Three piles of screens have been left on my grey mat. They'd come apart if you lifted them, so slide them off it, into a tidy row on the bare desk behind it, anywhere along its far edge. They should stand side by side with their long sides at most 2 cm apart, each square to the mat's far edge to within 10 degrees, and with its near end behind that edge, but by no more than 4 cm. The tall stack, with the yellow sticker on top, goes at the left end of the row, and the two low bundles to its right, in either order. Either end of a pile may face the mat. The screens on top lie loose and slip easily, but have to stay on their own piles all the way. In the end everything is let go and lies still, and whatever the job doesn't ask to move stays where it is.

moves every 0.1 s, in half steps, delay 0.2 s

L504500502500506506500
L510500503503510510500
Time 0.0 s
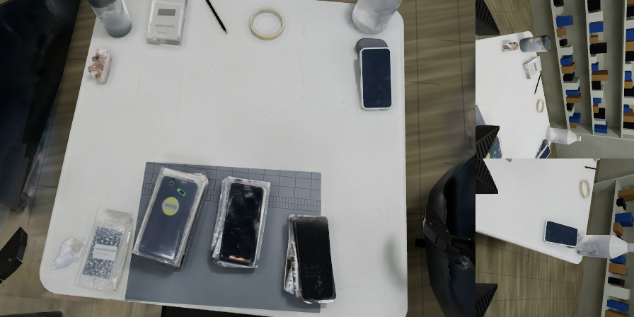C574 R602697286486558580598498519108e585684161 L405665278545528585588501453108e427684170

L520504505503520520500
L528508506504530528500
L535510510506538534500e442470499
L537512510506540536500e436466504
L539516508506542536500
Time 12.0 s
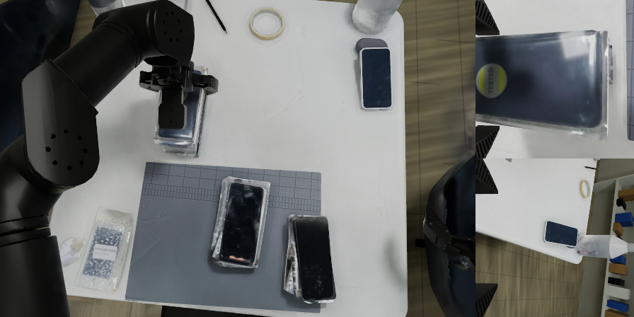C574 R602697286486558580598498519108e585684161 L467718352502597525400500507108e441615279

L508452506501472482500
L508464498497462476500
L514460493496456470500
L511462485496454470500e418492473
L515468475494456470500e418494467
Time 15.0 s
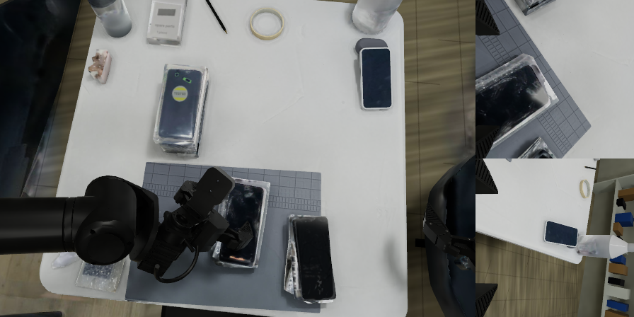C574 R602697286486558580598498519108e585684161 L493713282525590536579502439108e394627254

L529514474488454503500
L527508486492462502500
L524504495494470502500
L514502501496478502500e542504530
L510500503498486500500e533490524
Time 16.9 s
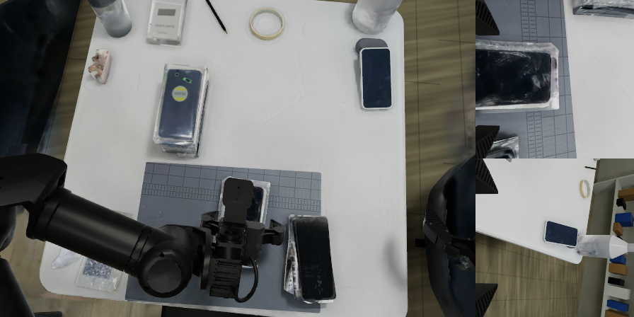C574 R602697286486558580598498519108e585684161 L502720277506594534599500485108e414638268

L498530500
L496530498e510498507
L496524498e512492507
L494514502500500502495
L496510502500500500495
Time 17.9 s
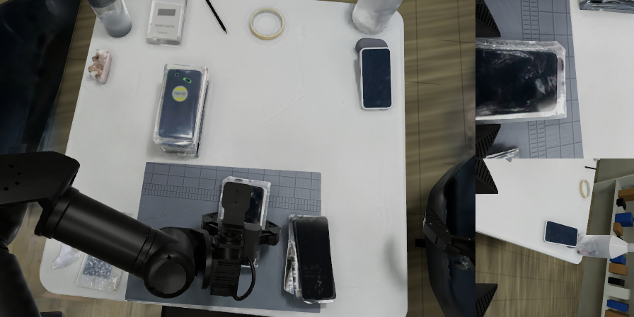C574 R602697286486558580598498519108e585684161 L501728277505594534599500484105e417637270

L500504498498500500506
L500504498
L498504498
L498504498
L500504498
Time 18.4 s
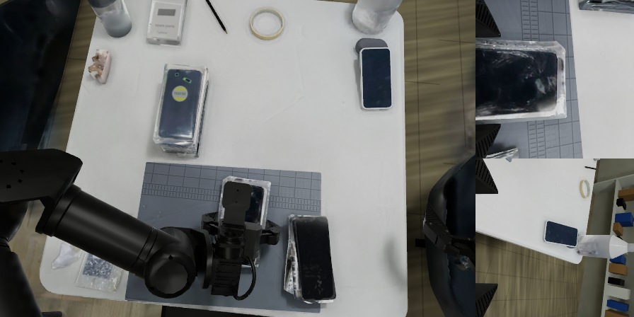C574 R602697286486558580598498519108e585684161 L501728277505594534599500485105e418636270

L500504498
L498504498
L498504498
L500504498
L500504498
L498504504
L499504510
L499504526
L500504540500496498500
L499502558
L498502564e506474508
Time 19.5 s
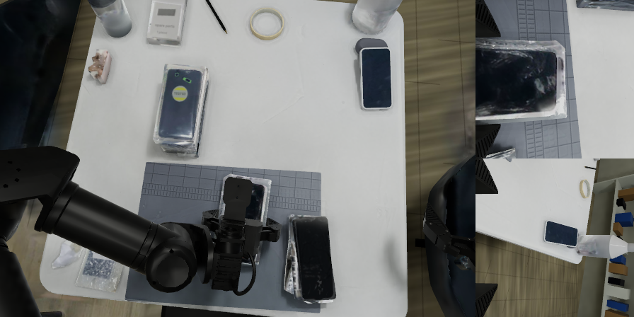C574 R602697286486558580598498519108e585684161 L501728280505594533599500484105e418634271

L498500576502496500500e509474510
L496502578
L499500580502496502500
L499500582502494502500
L501500580
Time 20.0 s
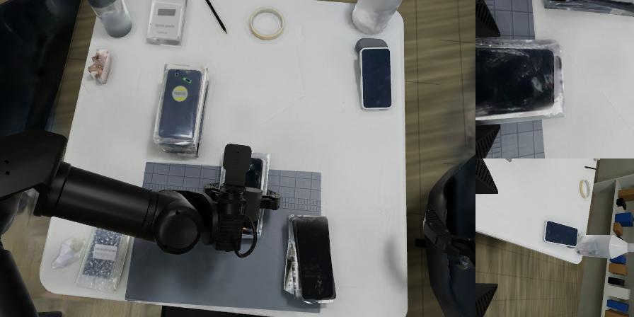C574 R602697286486558580598498519108e585684161 L501728296505594533599500486106e419629272

L501500580
L500500578502496498500
L498500578
L498502576500496500500
L498504578
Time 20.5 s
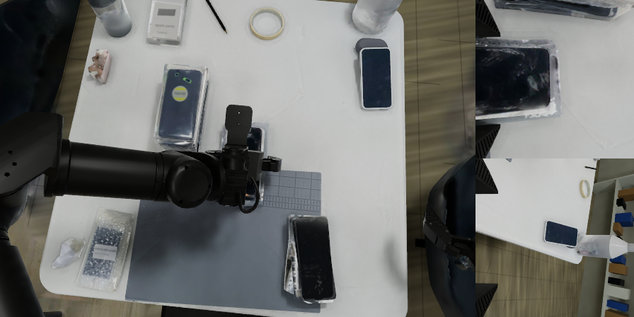C574 R602697286486558580598498519108e585684161 L502728315504594534599500489106e423626274

L498504578500494500500
L496502578
L496502572
L496504568502496500500
L497504556
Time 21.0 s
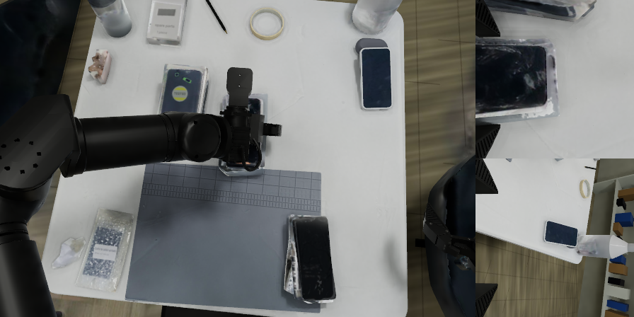C574 R602697286486558580598498519108e585684161 L503729334503594534600500491106e431625277

L498506542
L498506528
L497506518498498500500
L498506506
L498506500
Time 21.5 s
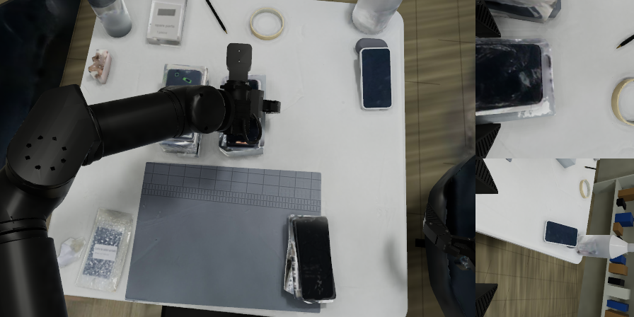C574 R602697286486558580598498519108e585684161 L502728346502594535600500493104e437626278

L500506496
L500506496
L500506496
L500506496
L500506496
L500506496
L500506496
L500506496
L500506496
L500504496
L500504496
L500504496500500500514
L500504496
L498500494498498506500
L496492494501496512500
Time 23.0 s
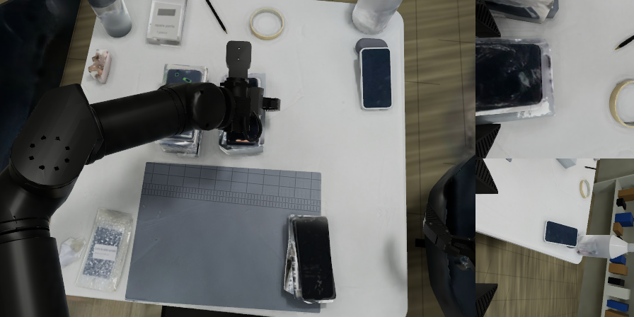C574 R602697286486558580598498519108e585684161 L502729346502594535600500494106e438626278

L496482492503492522500
L493476488504490530500
L501476488502490532500
L501480490504488534500
L502492492506488534500
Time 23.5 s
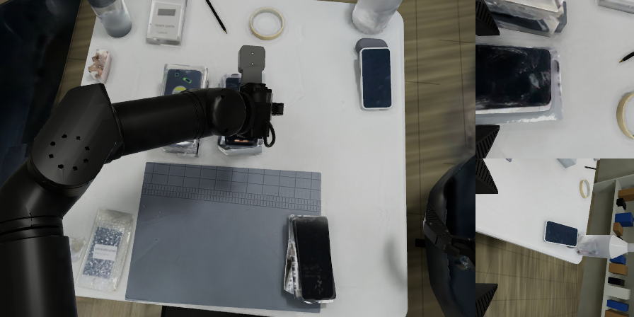C574 R602697286486558580598498519108e585684161 L500727343483592534598518500108e445626279

L501506486502490534500e572532494
L499510490501492524500e554532493
L504506494501494514500
L496498500502496508500
L494498502
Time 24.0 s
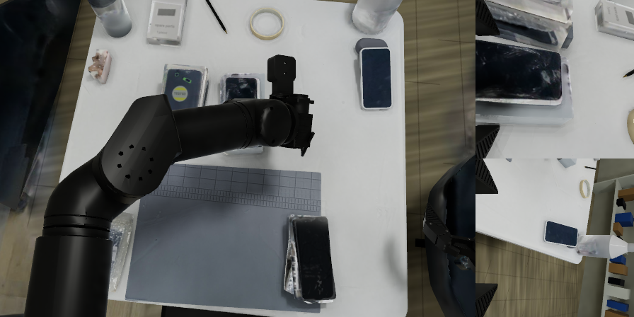C574 R602697286486558580598498519108e585684161 L501727339456584533590543509108e460630279

L486498503
L484496503
L478494505
L472494508
L470494508
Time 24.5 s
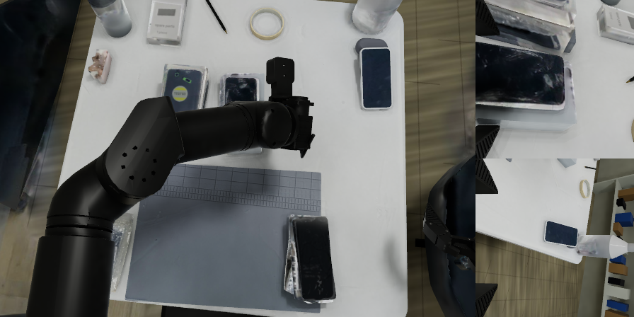C574 R602697286486558580598498519108e585684161 L498727339454583533589545510108e460630279

L472494506
L480494505
L486494507
L494494506
L496494506
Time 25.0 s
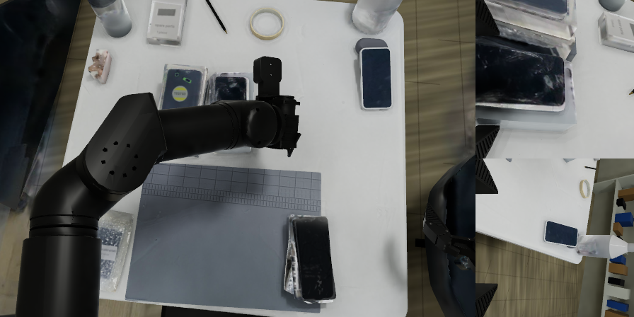C574 R602697286486558580598498519108e585684161 L492727339454582533589545511108e455629279

L498494504
L498494504
L498494504
L498492506
L498492506
L498494504
L498496504
L498496504
L500496504
L500496504
L500496502
L500496502
L500496502
L498496502
L498496502
L500496504
L500496504
R490500505498494496500 L506490504
R482502509498490492500 L512486501
R465502518495478482500 L524466501
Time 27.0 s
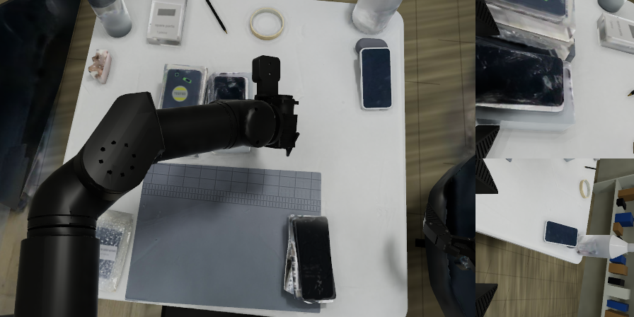C574 R601697287485559580598498520108e587683162 L492727340454582533588545511108e455628279

R449502523493468476500 L532450502
R439504526490460471500 L530434504497498486500
R437508526488456469500e618454559 L522428503492496472500
R435508522488454469500 L481414511490492465500
R441506519488454469500 L453408511488494459500
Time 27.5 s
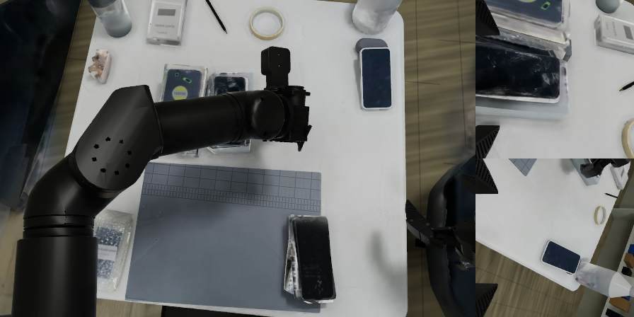C574 R592698291479565573590484540108e602679166 L497719338456584531590543510108e455625279

R443508515488452471500 L421412517490494461500
R447508513490452471500 L411420513490494465500
R448506509490452473500 L403432512490494465500
R452506507491454474500 L399438516490492465500
R458506504493454476500 L411454517490492471500
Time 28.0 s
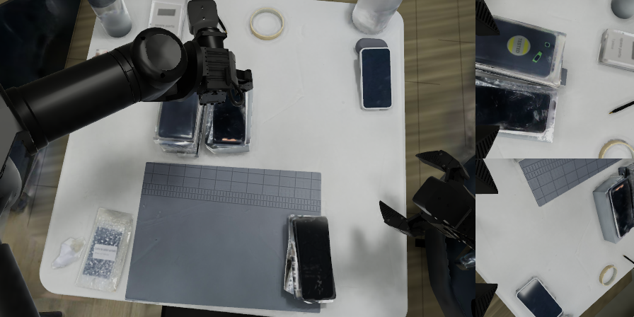C574 R575700295471580552555469577108e628662188 L480698340489598517599509513108e424614274

R460506500493454476500 L429464516495494474500e454516475
R466506498495454476500 L455478511497496480500e471520484
R464506496495454478500 L470490508497496486500
R465510490495452478500 L492494502498498494500
R463510488495450478500 L496496502
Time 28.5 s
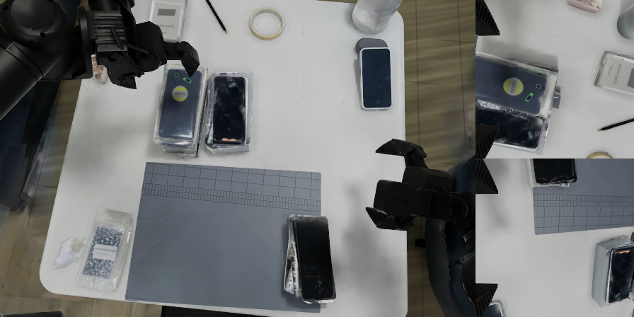C574 R564703294471590533511469594108e635648206 L462690343511599510598487518108e409614266

R463510482495448478500
R463510478497448480500
R466512474497448482500 Le500518500
R466514470499448482500 Le498520500
R468514466501446482500 L504500500
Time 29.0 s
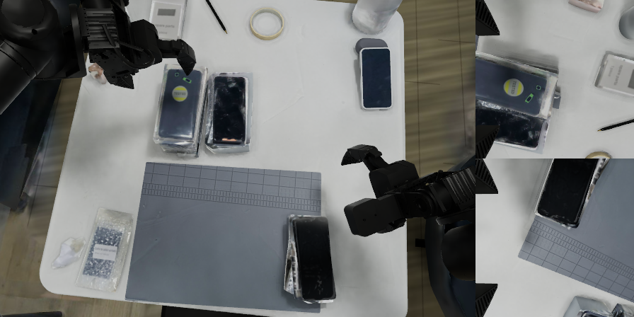C574 R555706289477596516461476589108e632647216 L461689343512599510597486519108e408615266

R468516458501446482500
R471516456503448484500
R469516452505446484500
R471518448509446483500
R467518442511446483500e491496521
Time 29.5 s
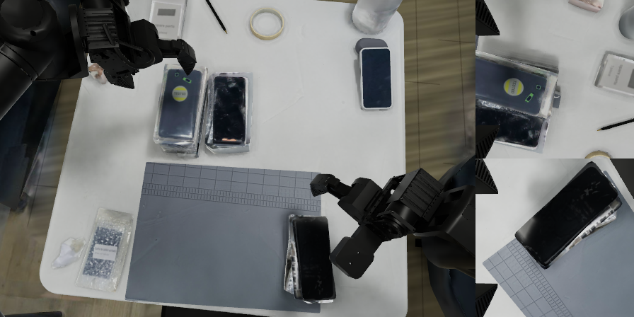C574 R548709278488599509421485559108e629649222 L461689343513599510597486519108e408617266

R466518438513448481500e489498523 Le500514500
R466516438517448481500 Le500516500
R467516444515456485500
R471514452513466489500
R478510465510478491500
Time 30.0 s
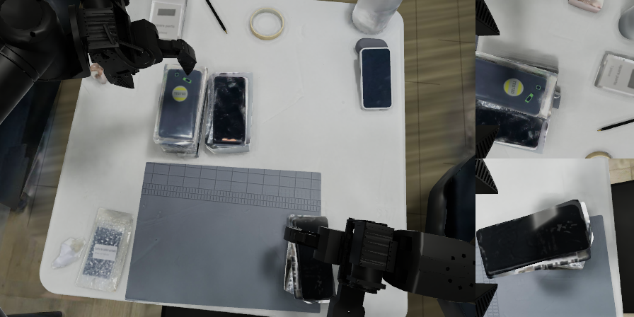C574 R541714265498598519401495516108e626651226 L461689343512599510597486519108e408619266

R484508473506486494500e491498517
R491504486504492498500e499490514
R498498496
hold
hold
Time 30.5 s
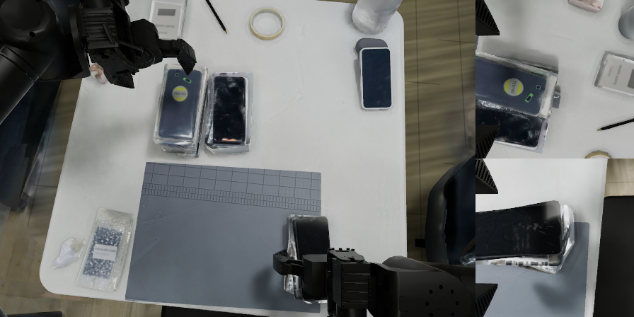C574 R537716258501597526400500501108e623652229 L461689343513599510597486519108e408619266

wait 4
R500508502
R502514502
R502526500
R502534498
R502534496e500494504
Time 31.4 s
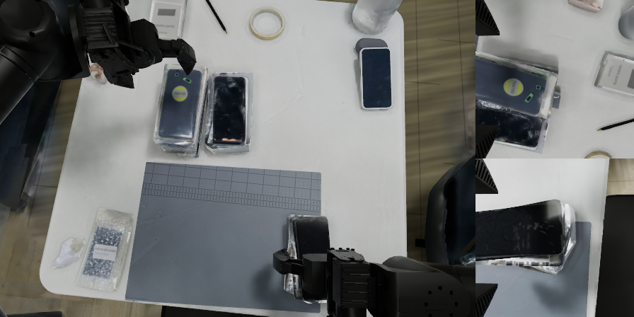C574 R537717259500596527400500501108e623652229 L461689343513599510597486519108e408619266

R500530494e500492508
R502532500
R502538500
R498534496
R496530494
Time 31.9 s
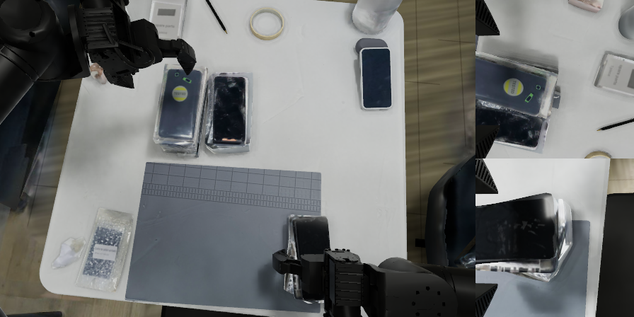C574 R537725259501596527400500501108e623652229 L461689343513599510597486519108e408619266

R494520496498500500494
R496514496498500500494
R496508496498498500487
R496506496498498500487
R496502496500498502487
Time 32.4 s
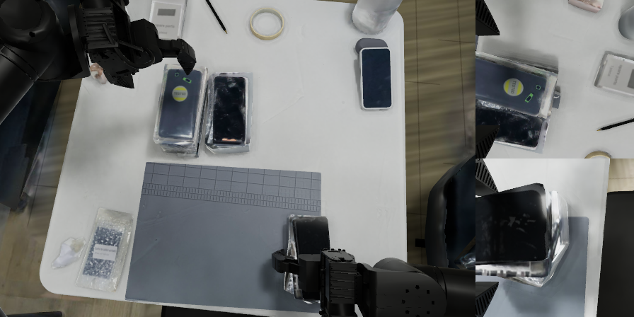C574 R537730259501596526400501502103e622654229 L461689343513599510597486519108e408619266

R496502496500498502487e500492506
R500502496498500500487e500492508
R500502496498500500494
R500502496498500500494
R500502496500500500494
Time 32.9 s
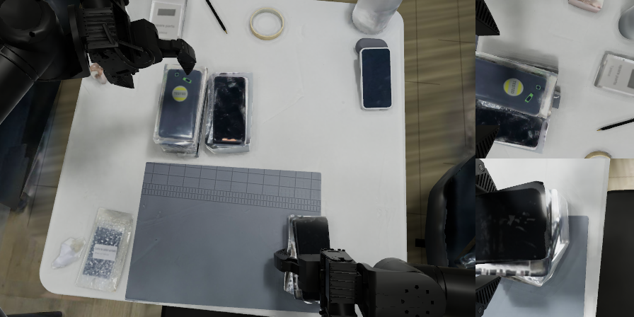C574 R537731259500596526400500501092e623653229 L461689343513599510597486519108e408619266

R500502496500500500504
R500502496
R500502496
R500502496
R500502496
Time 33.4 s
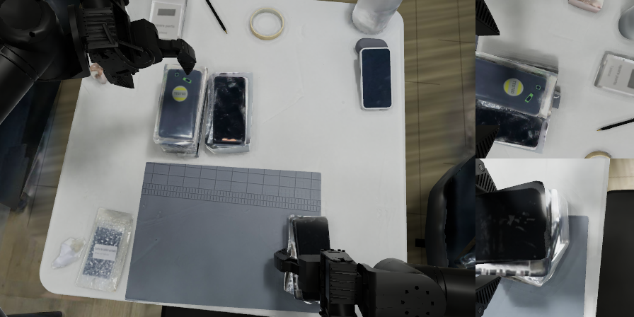C574 R537731259500596527400500501092e623653229 L461689343513599510597486519108e408619266

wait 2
R498502504
R499502510
R497500524
R496500538
R495498558
R494496568
R492494579
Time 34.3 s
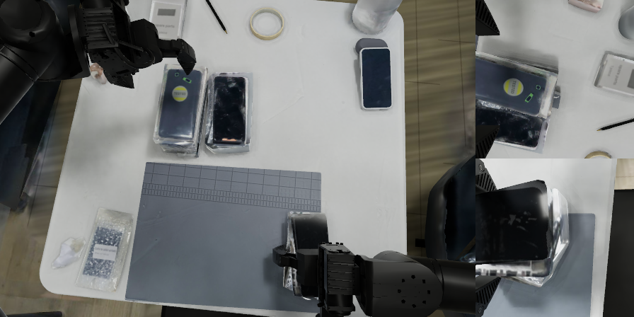C574 R536731262500597525400500501092e621653232 L461689343513599510597486519108e408619266

R491492583
R491492585
R493492583
R493492583502502500500
R491492583
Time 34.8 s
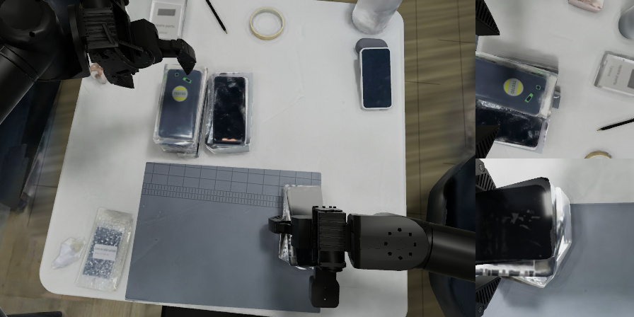C574 R534732279500597525400500501092e616651239 L461689343513599510597486519108e408619266

R489492581
R491490581
R491490581
R491490581
R490490579504502500500
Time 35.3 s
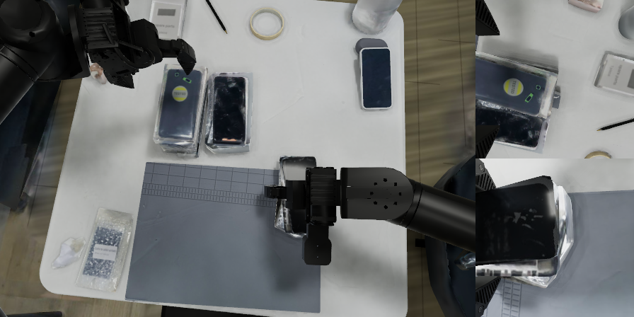C574 R532732296501597524400500502092e609649247 L461689343513599510597486519108e408619266

R490492579
R490492579
R492492579
R492494577
R490494577
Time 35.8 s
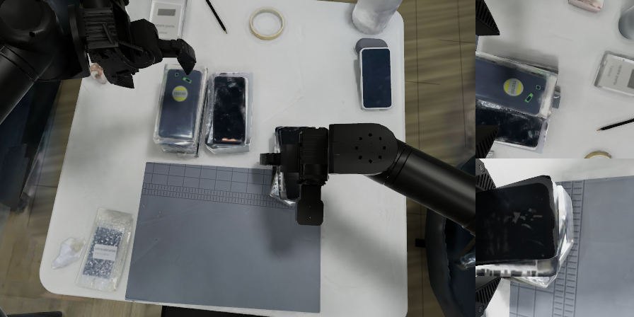C574 R531732312501597525400500503092e600646254 L461689343513599510597486519108e408619266

R492494573
R494494568e439490524
R495494556e445492519
R493494546502504500500
R496494532
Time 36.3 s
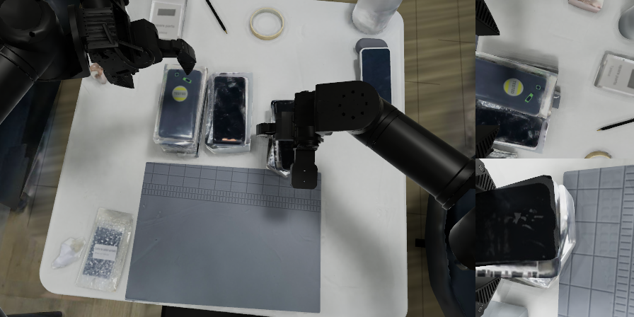C574 R529732331501597525400500503091e585643262 L461689343513599510597486519108e408619266

R497494522
R497492514
R499492510
R498492506
R498492506
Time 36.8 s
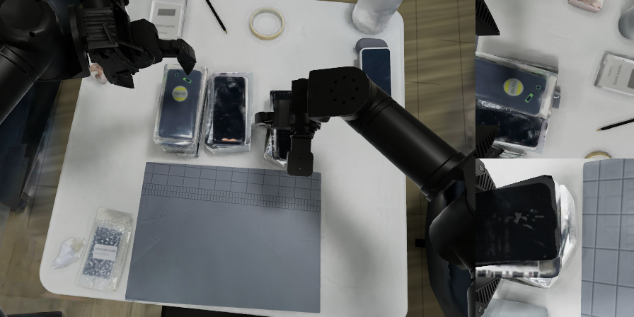C574 R528733336502597525400500505091e579642263 L461689343513599510597486519108e408619266

R498492506
R498492506
R498492504
R498492504
R496492504
R498492506
R498492506
R496492504
